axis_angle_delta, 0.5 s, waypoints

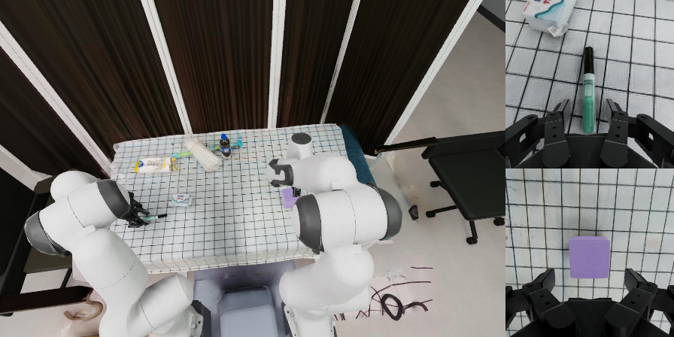R 464 -264 136, 0 -1 -100, -100 -3 0, 85. L 441 422 24, 6 -50 -87, -99 -14 1, 44. Camera -135 -48 1167, 57 -4 -82, -10 -99 -2

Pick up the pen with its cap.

right gripper: 8.5
left position: 0.0 0.0 -0.1; rotation: -0.23 0.77 0.60 0.1; gripper: 0.0
